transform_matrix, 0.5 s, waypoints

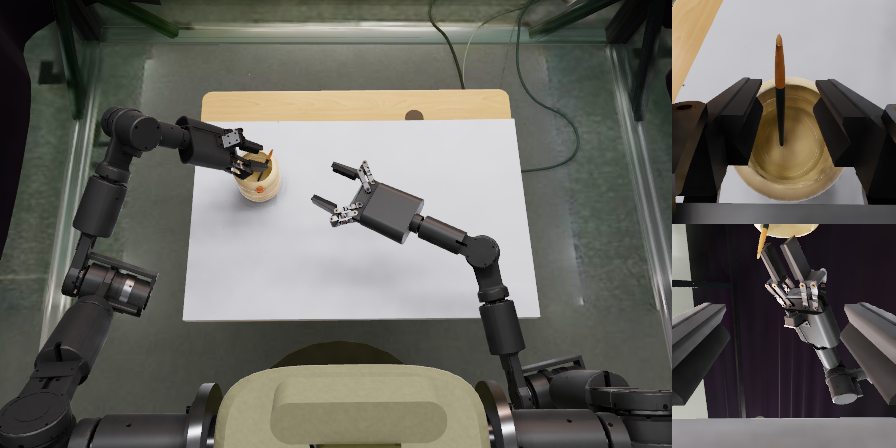R 491 34 209, 49 86 -17, -87 49 -1, 69. L 583 181 133, 16 -62 -77, -97 -25 0, 34. Camera 43 23 1290, 32 -1 -95, -1 -100 1
right matrix: -0.078 -0.870 0.486 0.491 -0.156 0.492 0.856 0.034 -0.985 -0.009 -0.174 0.209; gripper: 0.069
left matrix: 0.196 -0.967 0.159 0.583 -0.744 -0.253 -0.618 0.181 0.638 0.003 -0.770 0.133; gripper: 0.034

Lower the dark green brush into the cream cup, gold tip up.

right matrix: -0.077 -0.870 0.486 0.491 -0.156 0.492 0.856 0.034 -0.985 -0.010 -0.174 0.209; gripper: 0.070
left matrix: 0.196 -0.968 0.157 0.573 -0.745 -0.251 -0.618 0.222 0.638 0.004 -0.770 0.190; gripper: 0.062
